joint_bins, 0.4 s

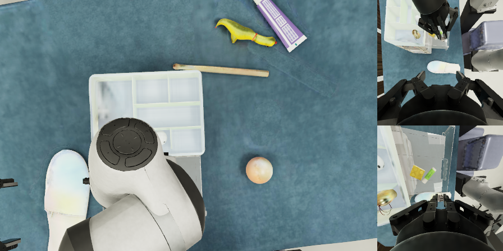R joints 13 0 31 -131 26 126 74, 315 144 226, -27 23 -93, -96 0 28, 16. L joints 1 -39 16 -153 -6 111 61, 323 298 310, 0 -26 -96, -100 1 0, 85. Camera 375 2 998, 9 -1 -100, -10 -99 0

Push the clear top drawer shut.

132 117 135 119 115 137 147 0 128 128 128 128 128 128 128 255
